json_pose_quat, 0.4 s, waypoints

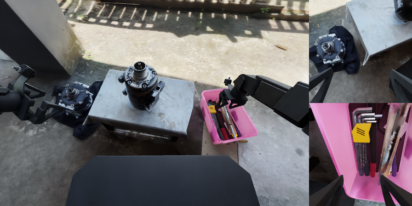R 556 -342 158, -18 17 -97, 3 -98 -18, 61. L 452 369 391, 47 -33 -82, -58 -82 0, 99. Base. Camera 220 24 783, 50 0 -87, 0 -100 0
{"right": {"position": [0.556, -0.342, 0.158], "rotation": [0.088, -0.992, -0.025, 0.089], "gripper": 0.061}, "left": {"position": [0.452, 0.369, 0.391], "rotation": [0.090, 0.908, -0.289, 0.289], "gripper": 0.099}, "base": [0.000, 0.000, 0.000]}

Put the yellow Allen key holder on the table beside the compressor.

{"right": {"gripper": 0.063}, "left": {"rotation": [0.091, 0.908, -0.290, 0.289], "gripper": 0.100}, "base": [0.019, 0.003, 0.036]}
